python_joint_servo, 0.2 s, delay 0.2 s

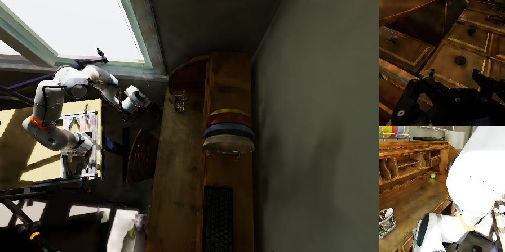R joints 50 51 -23 -114 -78 154 112, 561 173 -63, 53 -47 -71, 18 88 -45, 83. Camera 739 -320 1270, 3 28 -96, 99 -13 0
arm.servo_j([0.874, 0.898, -0.407, -1.983, -1.359, 2.688, 1.954])
arm.gripper.move(0.083)

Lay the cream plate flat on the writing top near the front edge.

arm.servo_j([0.961, 0.644, -0.435, -2.213, -1.364, 2.635, 1.935])
arm.gripper.move(0.038)
